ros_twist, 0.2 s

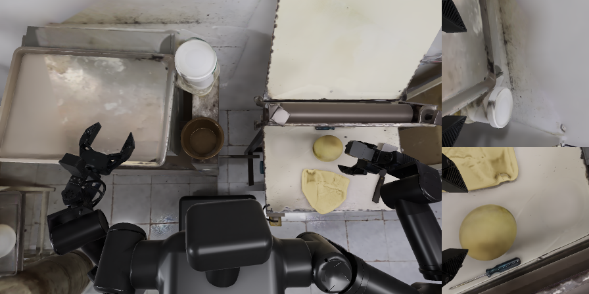R 286 -488 129, 22 13 -97, 91 -38 15, 75. L 369 325 298, 92 -28 -28, -30 -95 -1, 103. Camera 158 11 1068, 18 -2 -98, -1 -100 2

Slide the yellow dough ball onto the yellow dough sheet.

right_twist: {linear: {x: 0.033, y: -0.089, z: -0.043}, angular: {x: -0.34, y: 0.28, z: 0.54}}
right_gripper: {position: 0.067}
left_twist: {linear: {x: 0.000, y: 0.000, z: 0.000}, angular: {x: 0.00, y: 0.00, z: 0.00}}
left_gripper: {position: 0.103}
